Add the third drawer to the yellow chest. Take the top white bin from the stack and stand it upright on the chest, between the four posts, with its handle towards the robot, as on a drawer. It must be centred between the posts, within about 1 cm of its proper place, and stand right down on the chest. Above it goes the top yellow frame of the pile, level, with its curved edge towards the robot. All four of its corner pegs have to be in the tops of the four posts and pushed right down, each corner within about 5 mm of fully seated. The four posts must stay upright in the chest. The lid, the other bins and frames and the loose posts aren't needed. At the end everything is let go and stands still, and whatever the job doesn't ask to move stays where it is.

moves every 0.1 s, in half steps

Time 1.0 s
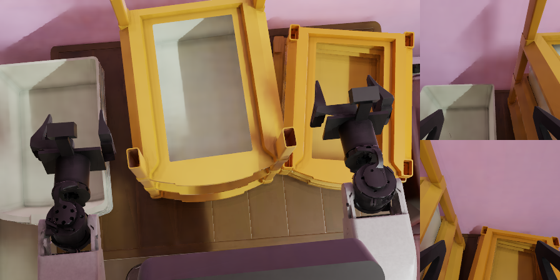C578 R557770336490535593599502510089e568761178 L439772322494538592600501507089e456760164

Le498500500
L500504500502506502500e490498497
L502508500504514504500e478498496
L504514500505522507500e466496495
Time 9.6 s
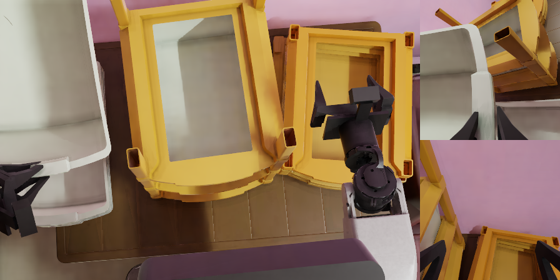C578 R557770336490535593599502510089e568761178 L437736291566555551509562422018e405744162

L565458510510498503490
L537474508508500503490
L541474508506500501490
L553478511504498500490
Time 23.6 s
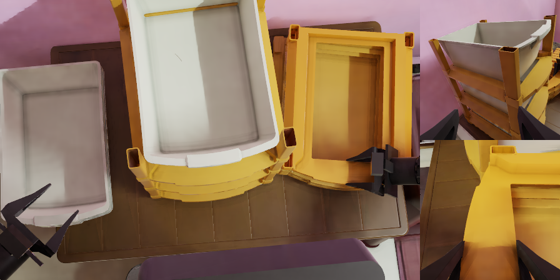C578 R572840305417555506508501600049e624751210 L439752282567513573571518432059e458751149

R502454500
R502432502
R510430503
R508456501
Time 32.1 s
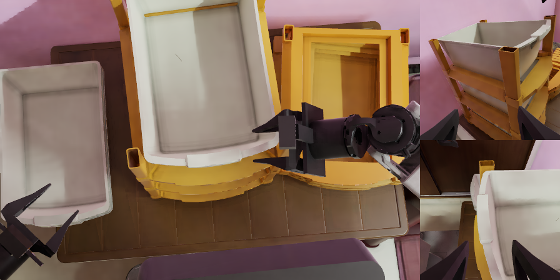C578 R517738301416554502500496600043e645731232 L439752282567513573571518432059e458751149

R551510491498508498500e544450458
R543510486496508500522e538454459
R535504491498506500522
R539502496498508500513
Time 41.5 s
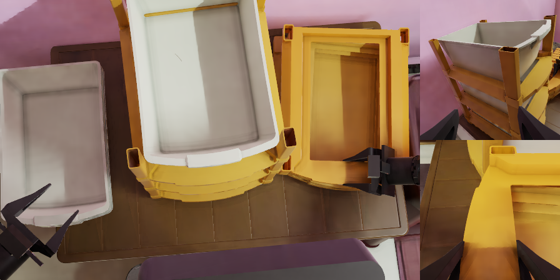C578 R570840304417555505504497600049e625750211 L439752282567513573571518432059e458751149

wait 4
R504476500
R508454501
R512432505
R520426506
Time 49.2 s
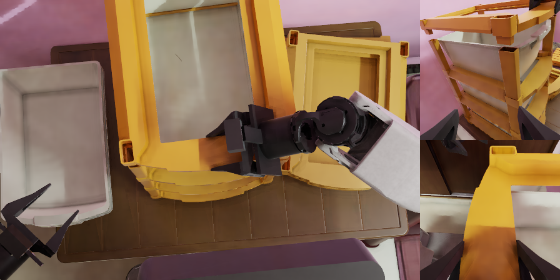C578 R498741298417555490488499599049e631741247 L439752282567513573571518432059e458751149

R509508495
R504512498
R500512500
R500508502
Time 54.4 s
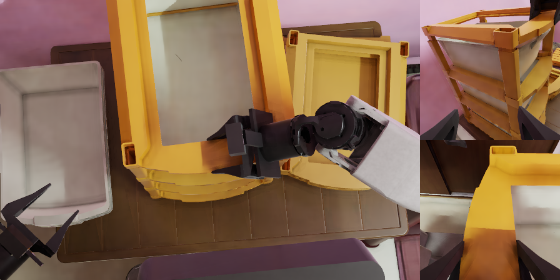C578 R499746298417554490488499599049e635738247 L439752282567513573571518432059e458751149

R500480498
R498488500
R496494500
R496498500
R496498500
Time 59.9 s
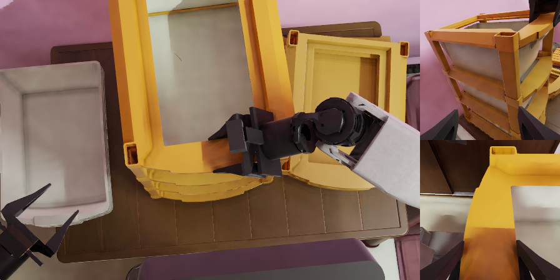C578 R499748298417554488487502599058e635738248 L439752282567513573571518432059e458751149

R500502498500500500522
hold
hold
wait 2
R520474504500500500505
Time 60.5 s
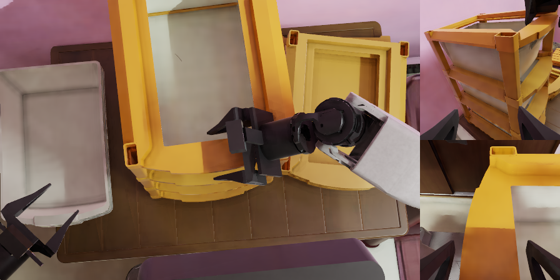C578 R499748298417554488487502599072e636737248 L439752282567513573571518432059e458751149

R539448508500500500505
R558438503500500498507
R566450502500502498505
R569462492500500498506
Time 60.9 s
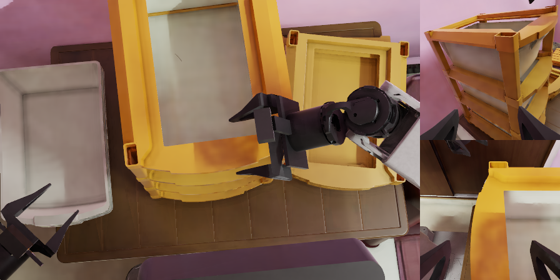C578 R509735300416553489488501599080e643729247 L439752282567513573571518432059e458751149

R566476486
R556484485
R545490486
R537492487
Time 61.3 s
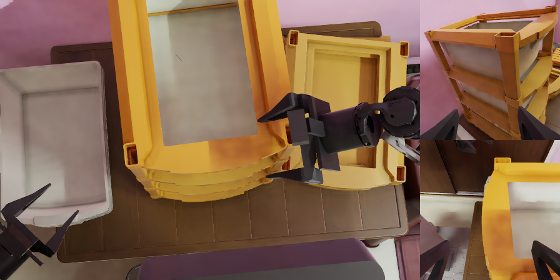C578 R519731298416553489488501599082e652718242 L439752282567513573571518432059e458751149

R531496489
R525496492
R519496494
R517496494
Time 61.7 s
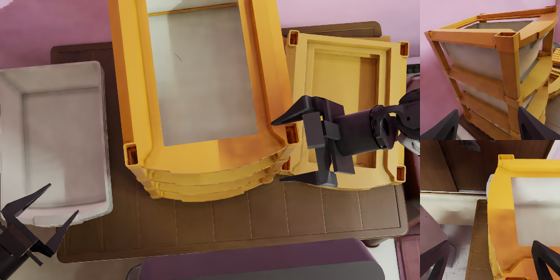C578 R523730296417554488487502599082e656712240 L439752282567513573571518432059e458751149

R516496496
R516496496
R516498496
R510498497
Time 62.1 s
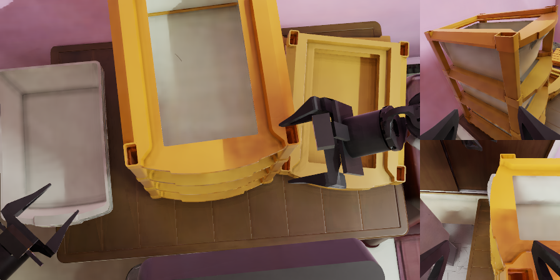C578 R526729296417554488487502599082e659707239 L439752282567513573571518432059e458751149

R506500499
hold
hold
hold
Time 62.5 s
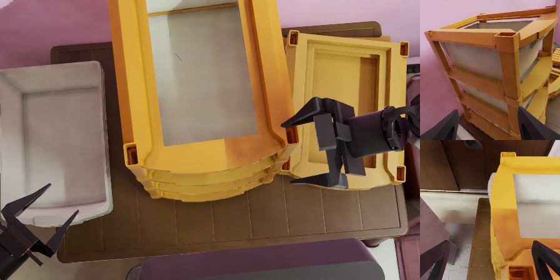C578 R527729296417554488487502599082e659706238 L439752282567513573571518432059e458751149

hold
hold
hold
hold
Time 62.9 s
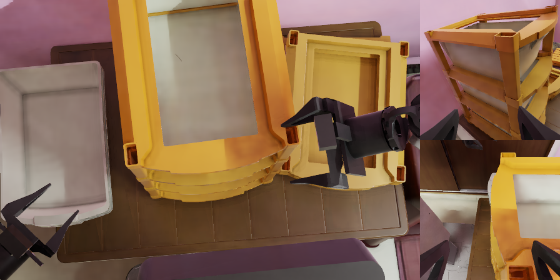C578 R527729296417554488487502599082e659706238 L439752282567513573571518432059e458751149

hold
hold
hold
hold
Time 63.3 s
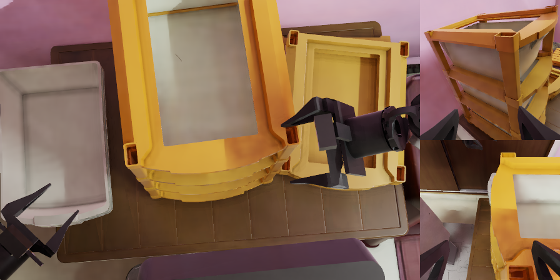C578 R527729296417554488487502599082e659706238 L439752282567513573571518432059e458751149

done
